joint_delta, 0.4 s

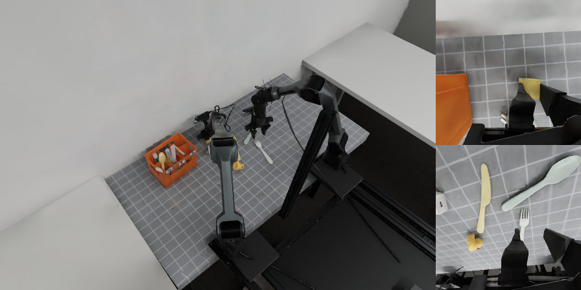R joints 21 117 -73 6 57 30, 314 -158 69, -16 5 -99, -25 -97 -1, 49. L joints -34 145 -111 16 44 -42, 485 23 31, 35 -3 -94, -9 -100 0, 28. Camera -286 585 1197, 47 -39 -79, -63 -78 0

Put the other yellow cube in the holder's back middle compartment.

R500500500500500500501 L533389514493591508472
